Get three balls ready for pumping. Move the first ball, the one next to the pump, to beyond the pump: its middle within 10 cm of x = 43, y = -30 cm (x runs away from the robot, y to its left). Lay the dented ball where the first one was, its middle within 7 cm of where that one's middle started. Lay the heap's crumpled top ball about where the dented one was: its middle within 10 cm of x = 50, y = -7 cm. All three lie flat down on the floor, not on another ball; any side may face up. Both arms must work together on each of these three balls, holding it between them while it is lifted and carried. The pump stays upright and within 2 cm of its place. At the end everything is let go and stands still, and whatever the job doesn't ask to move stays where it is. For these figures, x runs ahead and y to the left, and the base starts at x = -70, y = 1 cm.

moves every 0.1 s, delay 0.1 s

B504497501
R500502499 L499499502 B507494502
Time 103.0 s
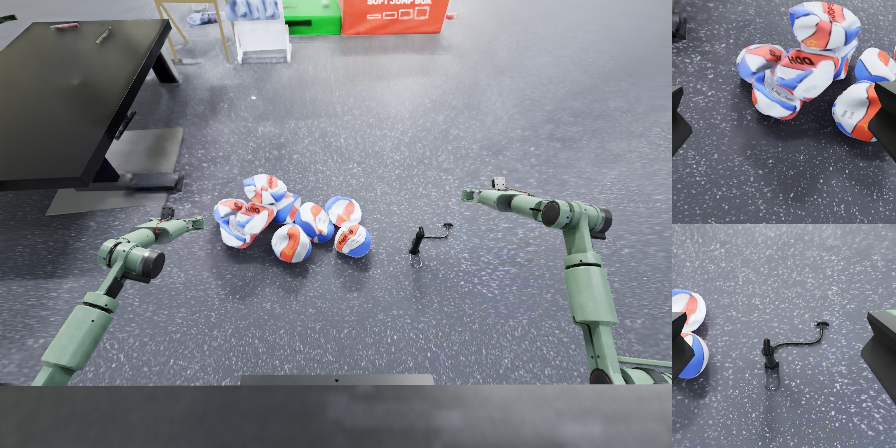C554 R608682407500566575600503497077e610641268 L388696396501566575600501499077e385643255 E500554

R500502499 L499499502 B511491503
L499499502 B514488503
B515487504
B516487504
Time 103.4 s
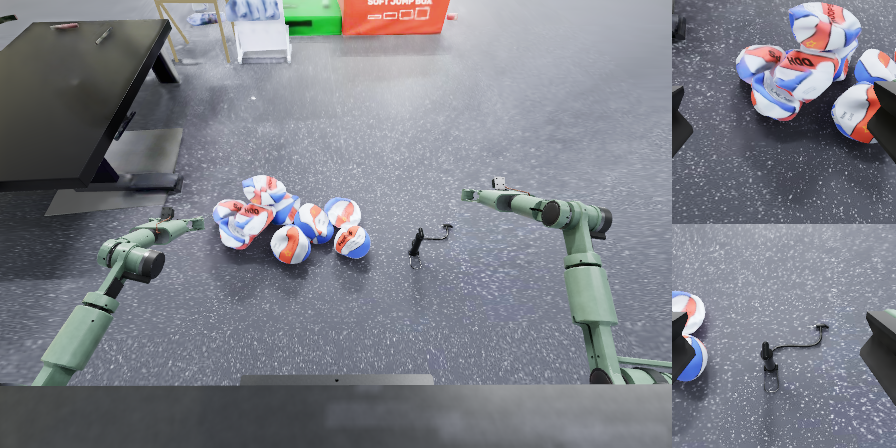C554 R608682407500566575600503497076e610641267 L388696396500566575600501499077e384643255 E500554

B516487505
B516487505
B515487504
B515487504
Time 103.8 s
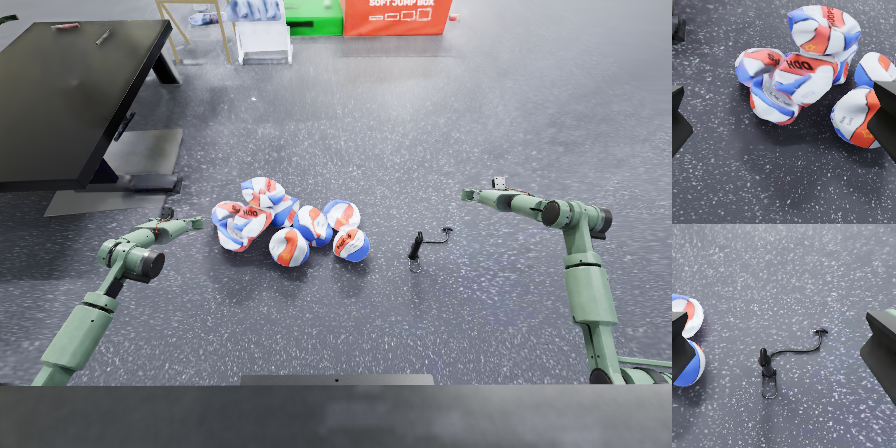C554 R608682407500566575600503497076e610641267 L388696396500566575600501499077e384643255 E500554

B515487504
B515487504
B516487504
B516487504
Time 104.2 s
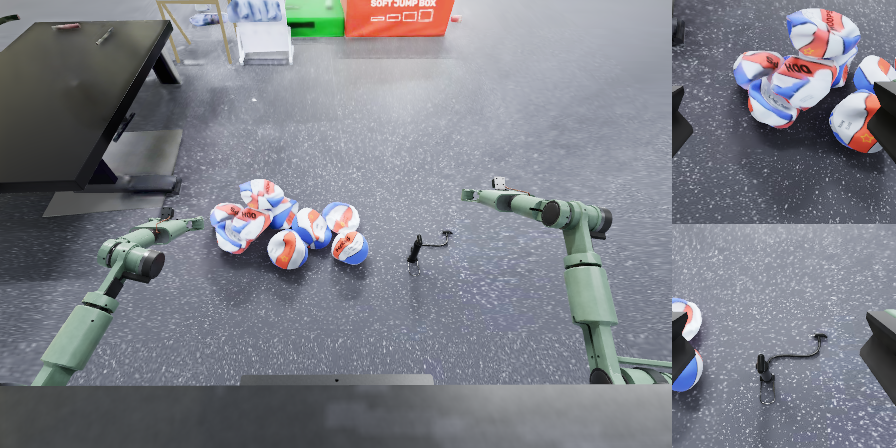C554 R608682407500566575600503497076e610641267 L388696396500566575600501499077e384643255 E500554

B516486504
B515486505
B515486505
B515487505
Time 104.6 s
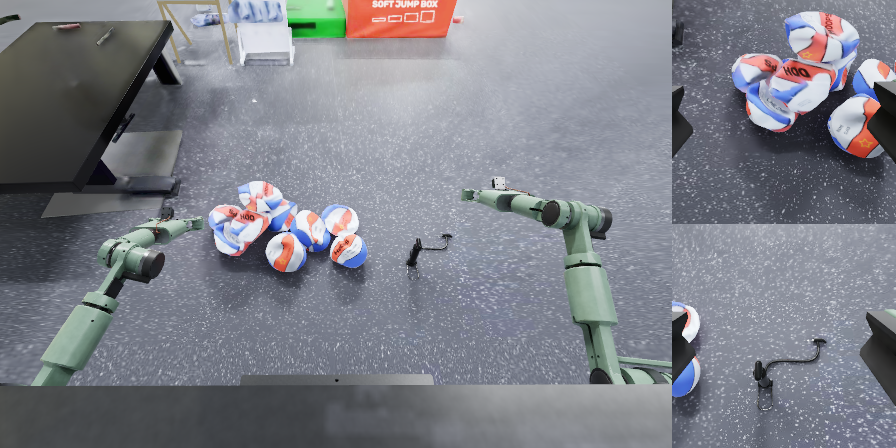C554 R608682407500566575600503497076e610641267 L388696396500566575600501499077e384643255 E500554

B515487504
B516487504
B516487504
B516487504
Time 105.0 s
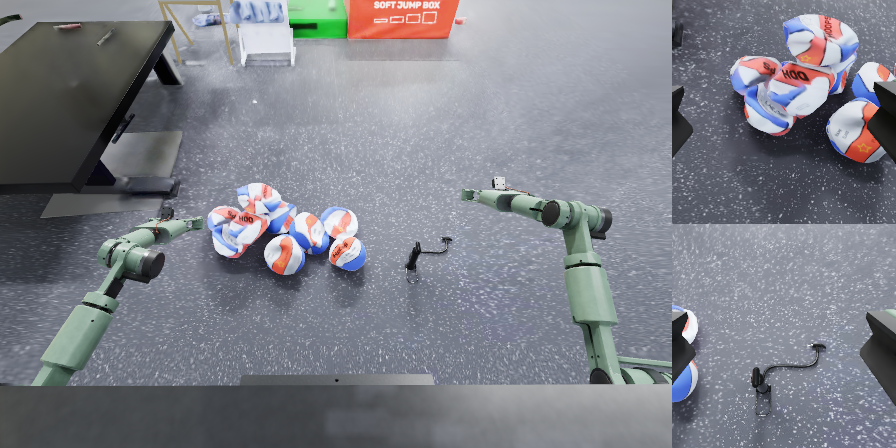C554 R608682407500566575600503497076e610641267 L388696396500566575600501499077e384643255 E500554

B515487504
B515487504
B515487504
B515487505
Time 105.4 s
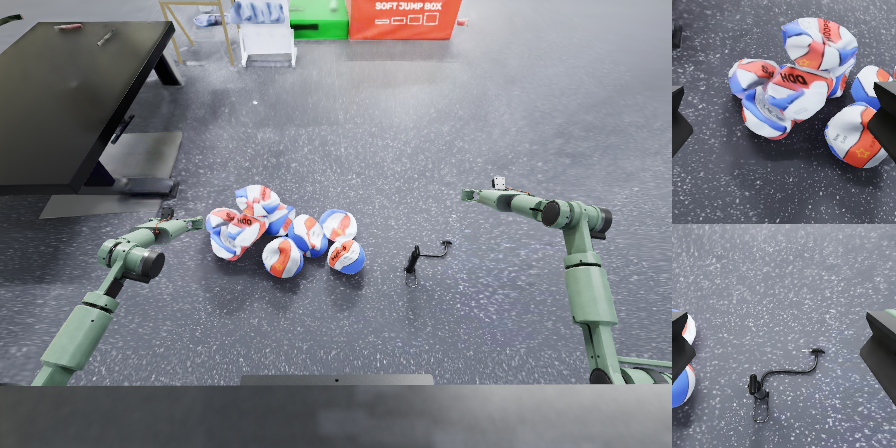C554 R608682407500566575600503497076e610641268 L388696396500566575600501499077e384643255 E500554

B516487505
B516487505
B516487504
B515487504
